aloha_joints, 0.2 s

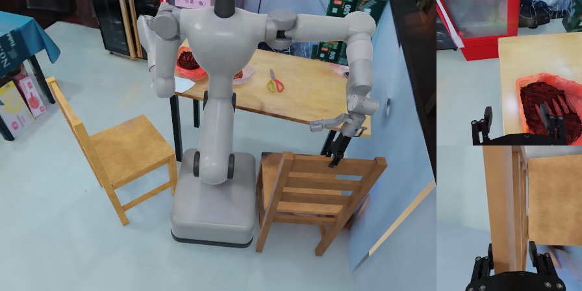R joints 87 87 112 -95 -10 -2 -61, -336 -469 137, -18 19 -97, 98 4 -17, 49. L joints 2 10 -25 -115 23 53 -59, 457 333 173, 77 -21 -60, -24 -97 3, 71. Camera -1170 -72 1073, 67 4 -74, 10 -99 3
[0.040, 0.170, -0.438, -2.002, 0.401, 0.932, -1.032, 1.00, 1.521, 1.517, 1.953, -1.656, -0.173, -0.041, -1.059, 0.69]

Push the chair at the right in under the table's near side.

[0.040, 0.170, -0.438, -2.002, 0.401, 0.932, -1.032, 1.00, 1.525, 1.532, 1.956, -1.634, -0.180, -0.046, -1.072, 0.64]
